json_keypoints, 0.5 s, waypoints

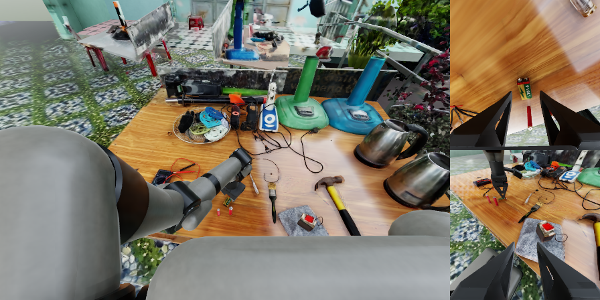R 243 -253 122, 77 48 -41, 53 -85 -1, 37. L 462 34 43, -4 3 -100, -67 -75 0, 47. Base. Camera 64 58 739, 70 -1 -72, -1 -100 0
{"right": {"points": [149.9, -310.5, 171.4, 227.8, -228.4, 122.3, 257.9, -277.1, 121.9]}, "left": {"points": [467.0, 29.7, 162.7, 439.8, 9.0, 43.0, 484.1, 58.7, 42.8]}, "base": [0.0, 0.0, 0.000]}

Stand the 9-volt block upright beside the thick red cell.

{"right": {"points": [150.0, -310.5, 171.2, 227.5, -227.6, 122.4, 258.4, -277.6, 122.0]}, "left": {"points": [473.1, 24.7, 148.1, 441.1, 10.3, 28.5, 488.4, 58.0, 29.0]}}
